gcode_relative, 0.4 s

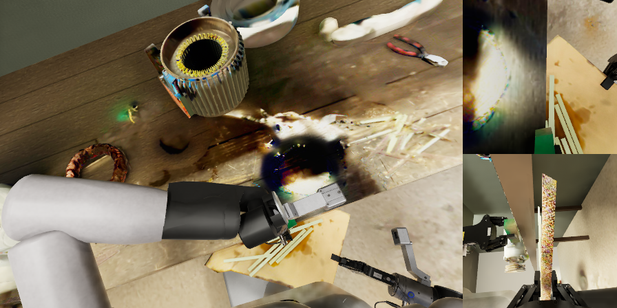R 100 -187 -47, 62 78 -6, -9 -1 -100, 13. L 215 -80 20, 1 -17 -99, -100 -9 1, 29. Camera 150 -35 719, 40 4 -91, -26 -95 -16

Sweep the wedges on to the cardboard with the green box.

T1 G91 G1 X0.0 Y0.0 Z0.0 A0.0 B0.0 C0.0 S0.0
T2 G91 G1 X16.7 Y2.3 Z4.2 A0.0 B0.0 C0.0 S0.0
